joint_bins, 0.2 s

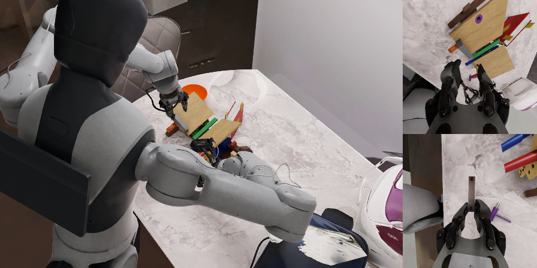R joints -27 -19 -4 -115 -12 -19 27, 280 -123 93, 5 73 -69, 81 -43 -39, 15. L joints -15 -68 16 -99 -138 48 53, 438 29 206, 29 -6 -96, 68 -69 25, 34. Camera -613 -669 1398, 60 35 -72, 50 -87 0

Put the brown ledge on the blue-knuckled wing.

130 137 130 123 160 127 141 0 126 123 129 122 148 140 123 72
